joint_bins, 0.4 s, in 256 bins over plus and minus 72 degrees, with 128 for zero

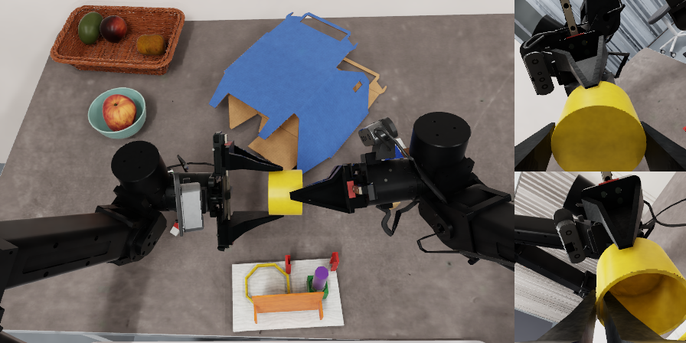R joints 23 82 39 30 -72 47, 239 -28 225, -10 99 -7, 50 -1 -87, 4. L joints -26 95 36 60 66 46, 258 4 201, -3 -100 0, -70 2 -71, 64. Camera -1 1 710, 50 5 -87, 0 -100 -5

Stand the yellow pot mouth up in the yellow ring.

128 128 128 128 129 128 0 128 128 128 128 127 128 237
